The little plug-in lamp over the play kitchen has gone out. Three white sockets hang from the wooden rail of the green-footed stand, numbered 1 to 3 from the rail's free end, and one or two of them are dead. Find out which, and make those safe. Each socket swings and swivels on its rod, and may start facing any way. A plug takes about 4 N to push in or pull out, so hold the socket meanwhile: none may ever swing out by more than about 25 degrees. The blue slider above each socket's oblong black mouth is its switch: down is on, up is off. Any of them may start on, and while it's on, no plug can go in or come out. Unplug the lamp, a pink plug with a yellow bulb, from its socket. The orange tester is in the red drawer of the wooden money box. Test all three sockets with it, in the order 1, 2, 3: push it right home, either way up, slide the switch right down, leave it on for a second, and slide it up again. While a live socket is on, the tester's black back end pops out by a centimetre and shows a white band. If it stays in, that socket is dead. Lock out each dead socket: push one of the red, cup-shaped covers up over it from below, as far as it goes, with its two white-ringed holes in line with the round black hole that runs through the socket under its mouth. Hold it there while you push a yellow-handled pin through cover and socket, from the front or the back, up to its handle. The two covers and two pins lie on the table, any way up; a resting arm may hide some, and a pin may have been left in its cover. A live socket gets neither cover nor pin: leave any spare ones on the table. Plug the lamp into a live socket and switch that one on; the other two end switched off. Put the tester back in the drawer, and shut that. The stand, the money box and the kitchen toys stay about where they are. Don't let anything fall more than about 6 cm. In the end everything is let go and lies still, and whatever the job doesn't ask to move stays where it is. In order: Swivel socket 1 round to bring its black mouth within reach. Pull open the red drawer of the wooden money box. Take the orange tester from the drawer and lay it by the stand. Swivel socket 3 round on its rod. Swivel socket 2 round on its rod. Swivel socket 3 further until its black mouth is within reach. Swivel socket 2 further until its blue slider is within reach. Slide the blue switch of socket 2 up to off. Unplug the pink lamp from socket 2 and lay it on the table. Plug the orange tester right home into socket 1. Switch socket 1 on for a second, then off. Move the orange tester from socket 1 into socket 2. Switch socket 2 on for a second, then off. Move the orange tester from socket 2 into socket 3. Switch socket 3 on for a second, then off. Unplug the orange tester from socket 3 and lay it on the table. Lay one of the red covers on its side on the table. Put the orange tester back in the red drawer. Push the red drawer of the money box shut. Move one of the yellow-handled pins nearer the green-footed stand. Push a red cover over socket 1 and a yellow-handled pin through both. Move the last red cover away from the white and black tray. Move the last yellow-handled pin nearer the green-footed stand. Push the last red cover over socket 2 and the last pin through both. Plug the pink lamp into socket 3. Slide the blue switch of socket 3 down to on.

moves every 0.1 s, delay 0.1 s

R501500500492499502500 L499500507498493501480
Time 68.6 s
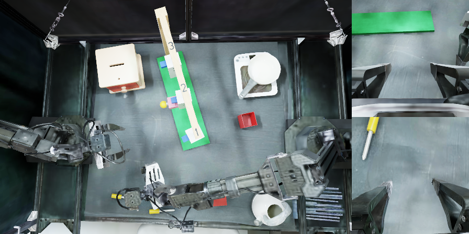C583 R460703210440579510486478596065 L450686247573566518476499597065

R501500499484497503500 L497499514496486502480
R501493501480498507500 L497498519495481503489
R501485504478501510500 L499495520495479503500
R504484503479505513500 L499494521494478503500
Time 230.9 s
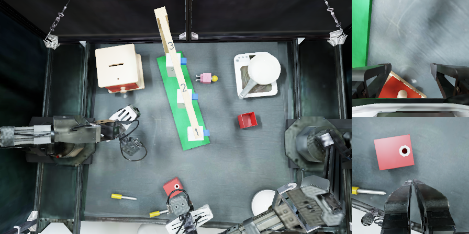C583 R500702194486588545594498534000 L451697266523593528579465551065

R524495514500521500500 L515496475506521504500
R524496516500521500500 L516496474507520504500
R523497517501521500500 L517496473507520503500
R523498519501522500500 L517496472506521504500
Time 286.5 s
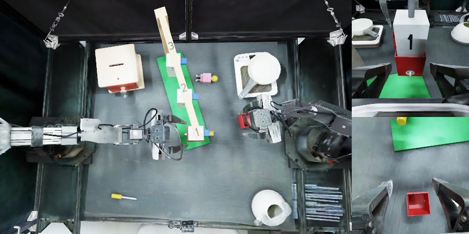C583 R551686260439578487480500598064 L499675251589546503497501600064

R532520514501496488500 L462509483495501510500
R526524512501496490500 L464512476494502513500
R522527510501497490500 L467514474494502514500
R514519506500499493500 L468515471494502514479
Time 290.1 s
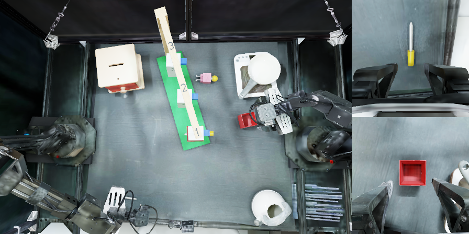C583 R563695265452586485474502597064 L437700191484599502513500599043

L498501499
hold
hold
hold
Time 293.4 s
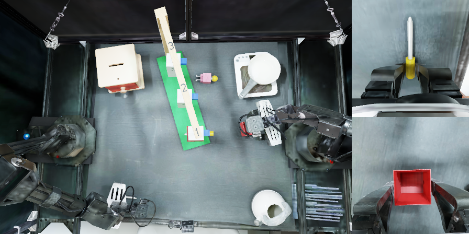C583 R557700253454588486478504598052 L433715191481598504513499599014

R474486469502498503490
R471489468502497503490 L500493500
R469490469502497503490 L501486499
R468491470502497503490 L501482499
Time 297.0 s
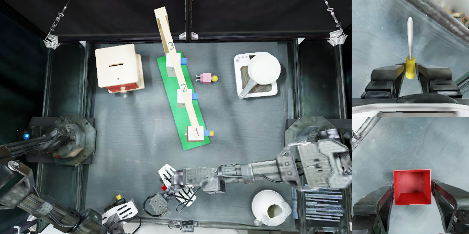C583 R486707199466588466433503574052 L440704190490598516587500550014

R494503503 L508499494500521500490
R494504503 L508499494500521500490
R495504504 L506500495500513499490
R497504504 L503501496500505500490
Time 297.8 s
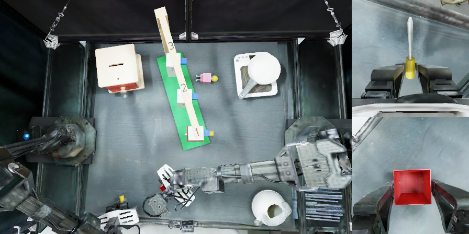C583 R484707199464587466433502574052 L442704189495598519597500526014

R498503504 L502501497
R498503504
R498503504
R498503504
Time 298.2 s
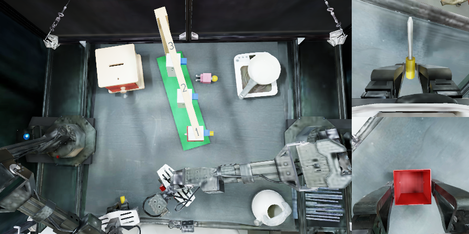C583 R484707199464587466433502574052 L442704188495598518597500525014

R498503504
R498503504
R498503504
R498504504
R497503504
R498502502
R500501501
R500502501500501500514
R499502503500501500514
R498499502500501501510
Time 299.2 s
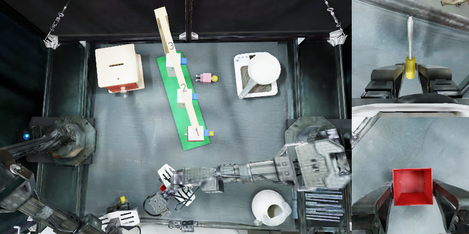C583 R485710199466588467433502574059 L443704188495598518597500525014

R494489501499501503500
R494487501499501503500
R494488501499501503500
R495488501
R495488500
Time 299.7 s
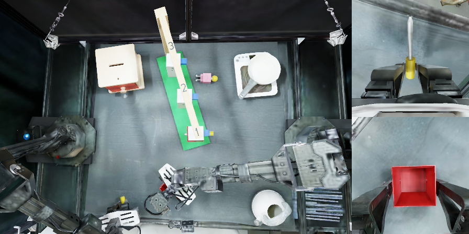C583 R486711199466588467433502574064 L443704188495598518597500525014

R496492501
R502486505
R506476508
R511471511
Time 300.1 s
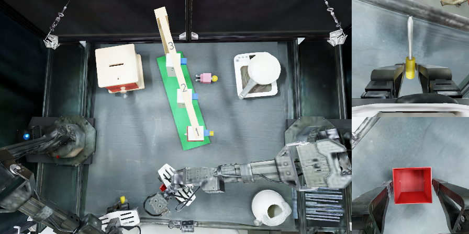C583 R485705200464587466433501574064 L443704188495598518597500525014

R514474513
R523482509499499500500 L513494503500504500490
R531489504498499501500 L527489505500508500490
R534494501498499501500 L536486507500509499490
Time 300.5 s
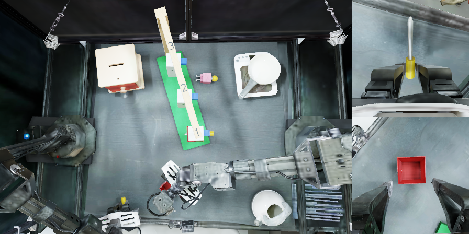C583 R492696203463586465433501574064 L446702188496598518598501519014

R538500501497499502500 L541486510500509499490
R542507501497498502500 L541486509500510500490
R543510501496498502500 L540487509500511500490
R543511504496498501470 L540488510501511500490
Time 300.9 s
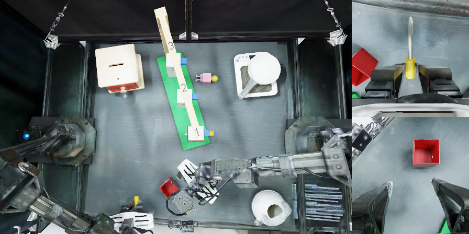C583 R505695203460582460430501572064 L459698191498598518600501506014

R544512509496499501470 L541489509500511499490
R543512512496500501482 L541490510500510499490
R542512514496500501500 L541491510500511499490
R542512515496500500500 L542493511500511500490
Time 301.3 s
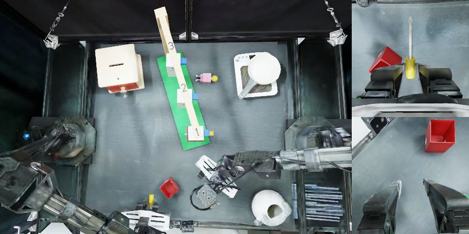C583 R518695207456578455428499570035 L473694194501598518600501490014

R542513515496500500500 L542493510500511500490
R542513516495500499500 L542496511500511499490
R543513516495500499500 L542498512500511499490
R542512516495500499500 L542499512500511499490
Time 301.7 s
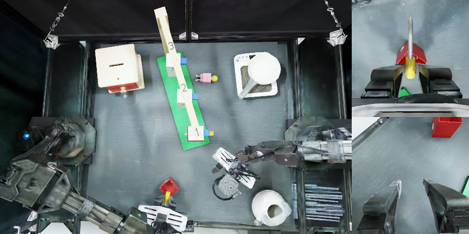C583 R531696213453574452427498569035 L488694196503598518597501475014

R543513516495499499500 L541503514500511500490
R543513516495499499500 L541506514500511499490
R542513516495499499500 L540507514500511499490
R530512509496499497500 L539509513499512499490
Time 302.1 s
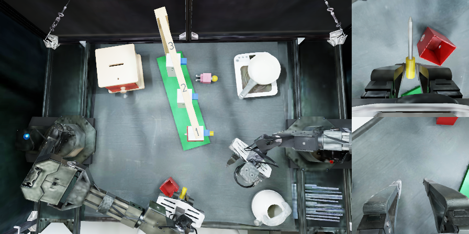C583 R542696219450570449426497568035 L500696200505598518592502462014

R517511502497499496500 L539510514499512499490
R510511496498499495500 L539512514499511499490
R509511496498499495500 L539512513499511499490
R508510496498499496500 L537513513499512499490
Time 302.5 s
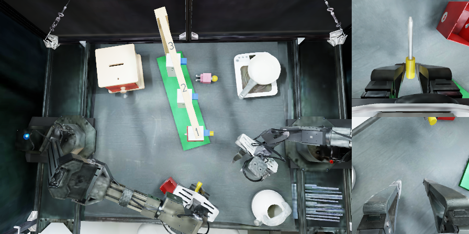C583 R546696221449569448427498568035 L513702204507598516585502447014

R508510496498499496500 L534512512499511499490
R506508497499499496500 L524507509500507499490
R504506498499500497500 L518507507500504498490
R502503499 L514508505499504498490
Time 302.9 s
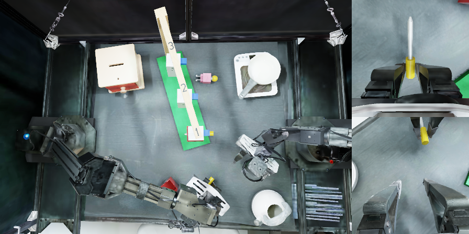C583 R548698220452570447426501567035 L523708207509598515577503437014

L513508506499504499490
L512506506
L510504506499501499490
L508502504499502499490
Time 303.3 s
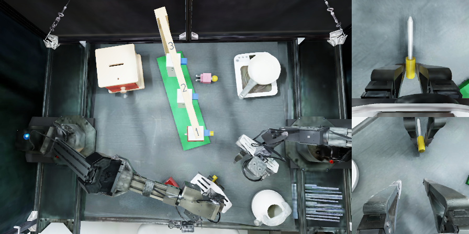C583 R548699220452570446426501567035 L526713208509599514575503433014

L506499503
L506499503
L504500503
L504501503
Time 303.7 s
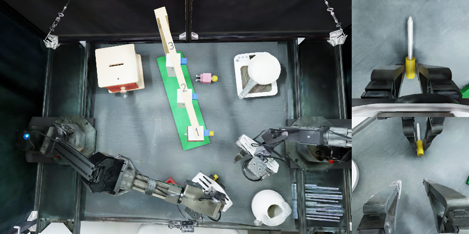C583 R548699220452570446426502568035 L527715208509599514573503432014

L503500503
L502500503
L501499503
L501499503
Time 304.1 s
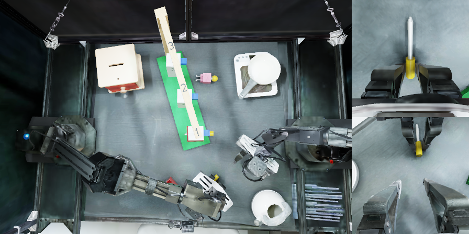C583 R548699220452570446426502568035 L528715208510599514573502432014

L501499503
L501499503
L500500504
L500500504
L500500503
L500500503
L500499503
L500500503
L500500502
L500500503
L500500502
L500500503501499500523
L500499503501499500523
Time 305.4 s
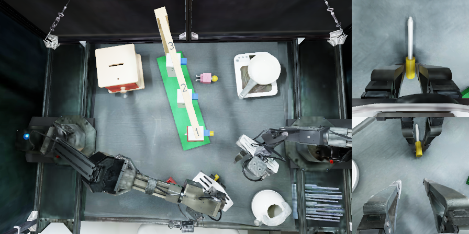C583 R548699220452570446426502568035 L528715208511599513573501432016

L501499501500500499518
L499500495
L499500494
L499500494
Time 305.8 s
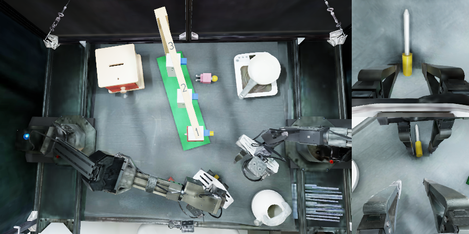C583 R548699220452570446426502568035 L528715211511598514574501433036

L499499494
L499500495
L499499496
L499489496
L499478496
L495464492501497494529
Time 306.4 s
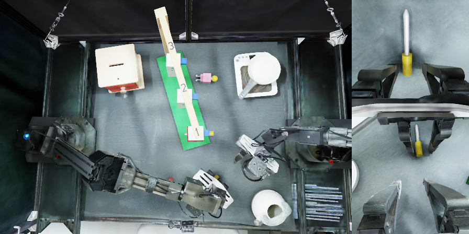C583 R548699220452570446426502568035 L528715211510599514574502433036

L492454488501494487529
L493459487501496487516
L487467485500496485500
L481472485500493482500
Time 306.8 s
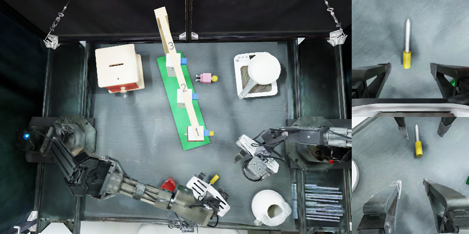C583 R548699220452570446426502568035 L523705207520596517578495438064

L479472483497492479500
L478474479495494478500
L479477481492495479500
L481479483489496480500
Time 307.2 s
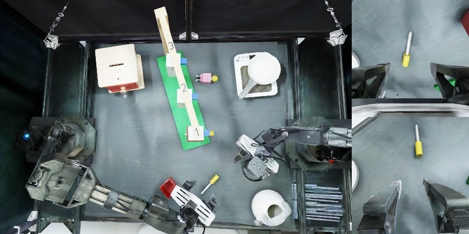C583 R548699220452570446426502568035 L515698201541590516580473447064

L482480486487496482500
L482481487485497484500
L482482488484498486500
L482483488482498487500
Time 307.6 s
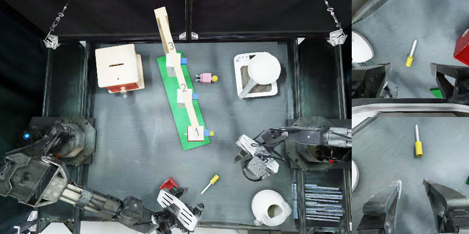C583 R548699220452570446426502568035 L509693197555583506576452457064

R486500493 L483484491481498489500
R474502487 L484485492481498491500
R475501487 L490489495487499494500
R473505484 L490490498486499495500
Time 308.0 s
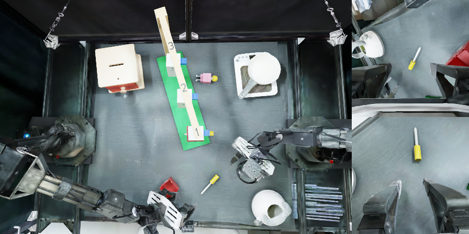C583 R543700217453570446426502567035 L502688193566574489570434473064

R470511482 L487490501483497496500
R477508485 L491491501487498497500
R487502493 L493492507486497498500
R493498499 L492493511483495499500
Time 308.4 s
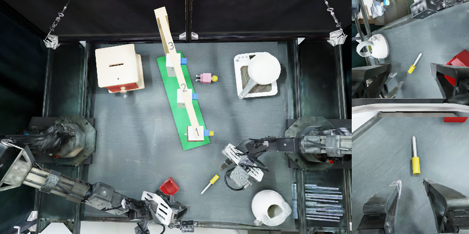C583 R537704212453570446427503568035 L497686193569570478568428485064

R494497500 L491493515479494499500
R495497501 L490493516478493500500
R496497501 L489497516478493501500
R497498500 L489500515478493502500
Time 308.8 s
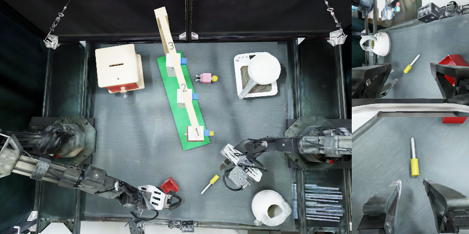C583 R536703212453570446427503568035 L493683198571562467568427508064

L489503514479493503500
L489505514479494504500
L489508513479494505500
L489508513480494506500
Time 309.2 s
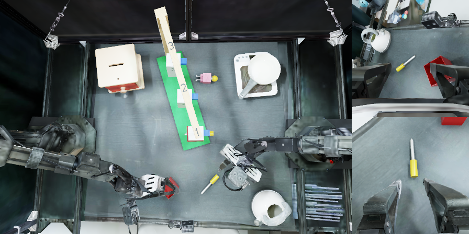C583 R535703212453570447426502568035 L488684202572555457569435532064

L490509511480495507500
L490510511480495508500
L491511510481495510500
L491512509481496511500
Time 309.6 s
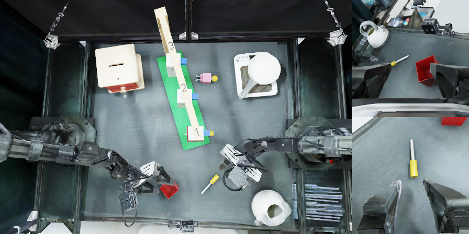C583 R535703212452570447426502568035 L484686205570550449571450549064

L491514509481496512500
L491515509482496512500
L492515508483497512500
L493514506485497512500
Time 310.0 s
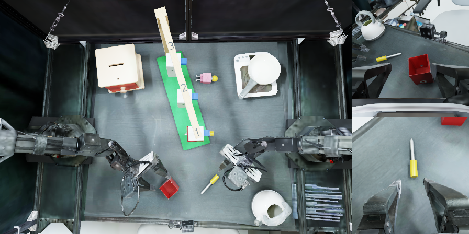C583 R535703212452570447426502568035 L481689208566546441574474563064

L495512506488498510500
L498513503491499508500
L500513501492499508500
L502513500491499508500
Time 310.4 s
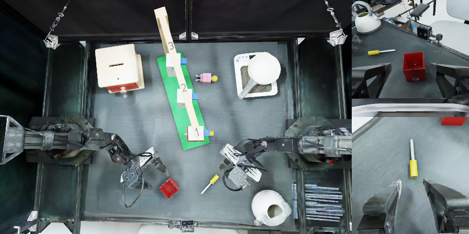C583 R535703212452570447426502568035 L479692208563544436574489566064

L503512499491500508500
L505508501494500505500
L505505502497499503500
L505503502
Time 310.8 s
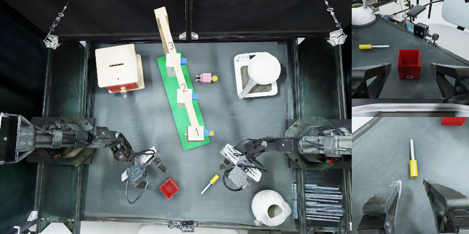C583 R535703212452570447426502568035 L478694208560544433575499566064

L505502502
L505502502
L505503502
L503502502
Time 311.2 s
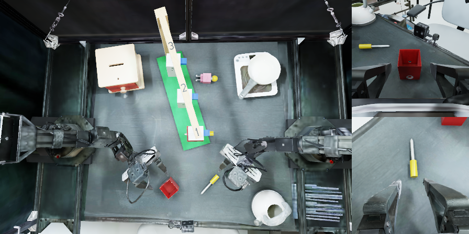C583 R535703212452570447426502568035 L479695208560544433575499566064

L503500501
hold
hold
hold
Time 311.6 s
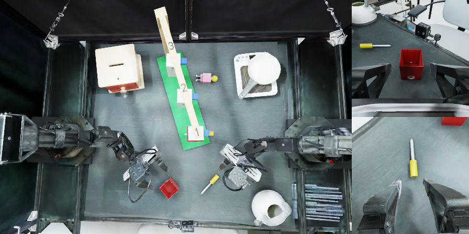C583 R535703212452570447426502568035 L480695208560544433574500567064

hold
R492510494500498500500 L501514497
R484520488500497500500 L501528493
R481521483 L507529484
R482518482 L512524477
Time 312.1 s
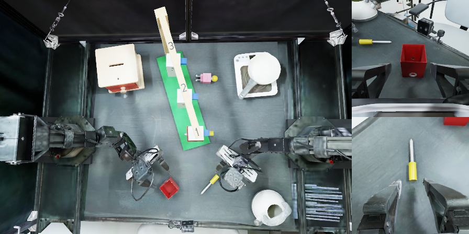C583 R532707210454570446425502566035 L481701208561544434573500568064

R488515487 L515518475
R492513492 L515515477
R496508497 L509509484
R497502499 L503504491
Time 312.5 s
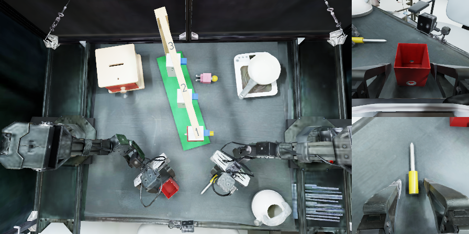C583 R528713206454570445425502566035 L487708200560543433574502568064

L500501496
L499500497
R500499499500499501465 L498500497502502499474
R500499499500499501465 L498500497502502499474
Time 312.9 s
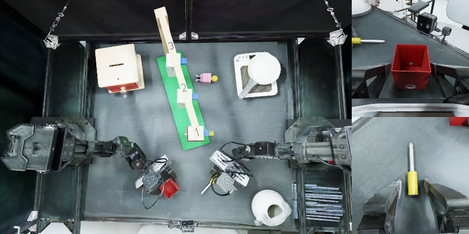C583 R528713206454570445425502566022 L487708199561544433574501568054

R500499499500499500479 L499499498501501499485
R500499500500500500486 L498499498501501499490
R500499499500500500486 L498499499500501499490
R500499500500500500486 L499499499500501500490
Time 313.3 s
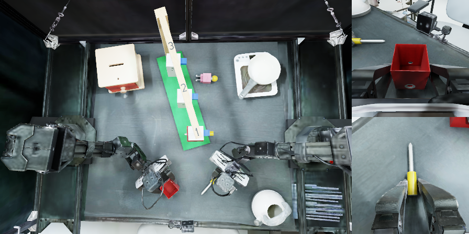C583 R528713206454570445424502566015 L487708199560544433574500567049

R504490510500504500490 L499493499
R508480521500509500490 L499486499
R510479524500509500490 L500484500
R512488532501511500490 L504485513500496497490
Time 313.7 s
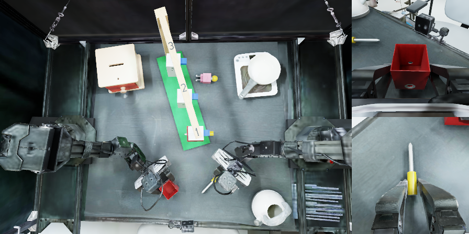C583 R529709209451569447428502569015 L486706199560544433575500566049

R516495537501512500490 L508487527501492496490
R517498540501513499490 L509488537501489495490
R516498541500514499490 L511491544502487495490
R516498540500513499490 L511495545502487494490
